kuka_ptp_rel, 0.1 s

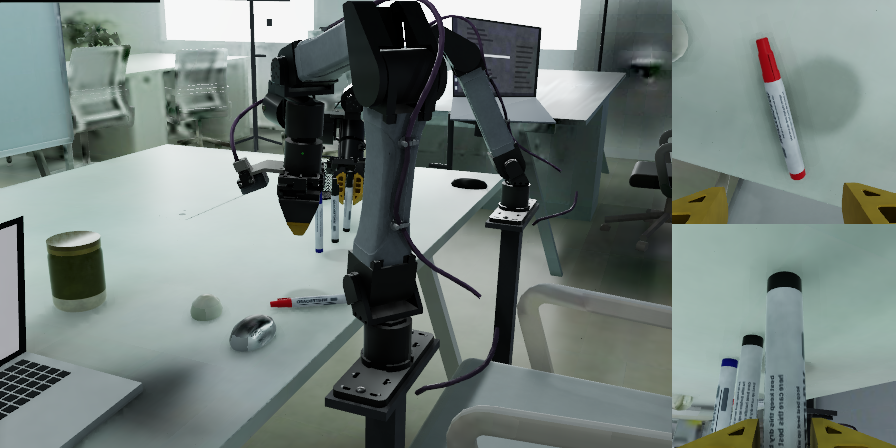R joints 23 116 80 -51 -42 89, 302 -148 71, -23 62 -75, -91 -41 -6, 15. L joints -37 83 67 -71 -3 -61, 207 252 142, 8 -1 -100, 40 -92 4, 40. Camera -296 1189 468, 41 -87 -29, -91 -42 0

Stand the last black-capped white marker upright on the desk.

R: PTP_REL {A1 0.02, A2 -0.03, A3 -0.09, A4 0.15, A5 -0.06, A6 0.07}
R: GRIP(0.0)
L: GRIP(39.3)
